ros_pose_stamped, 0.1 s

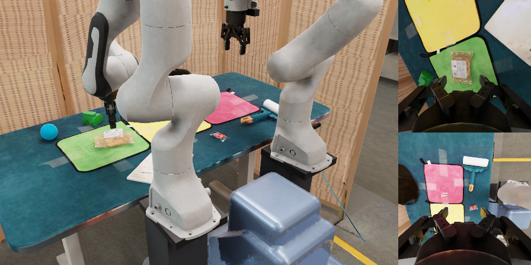R 326 -252 314, -2 1 -100, -100 2 2, 85. L 424 249 125, 24 -8 -97, -91 32 -25, 85. Camera -690 658 692, 71 -51 -48, -59 -81 -1
right_pose: {position: {x: 0.3263, y: -0.2521, z: 0.3137}, orientation: {x: 0.702, y: -0.712, z: -0.009, w: 0.002}}
right_gripper: {position: 0.0849}
left_pose: {position: {x: 0.4238, y: 0.2488, z: 0.1255}, orientation: {x: -0.575, y: 0.808, z: -0.103, w: 0.074}}
left_gripper: {position: 0.0848}

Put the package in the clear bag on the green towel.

left_pose: {position: {x: 0.4257, y: 0.2486, z: 0.1254}, orientation: {x: -0.574, y: 0.809, z: -0.103, w: 0.075}}
left_gripper: {position: 0.0850}
